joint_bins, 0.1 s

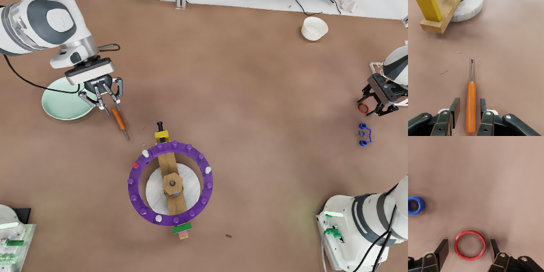R joints -15 20 -12 -139 12 159 -143, 424 -765 9, 0 1 -100, 96 27 0, 62. L joints -5 24 -22 -125 -23 125 143, 363 234 61, -51 -27 -82, -47 88 0, 32. Camera -3 7 706, 38 -11 -92, -4 -99 10

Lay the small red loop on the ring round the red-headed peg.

128 128 128 128 128 128 128 164 128 128 128 128 128 128 128 93
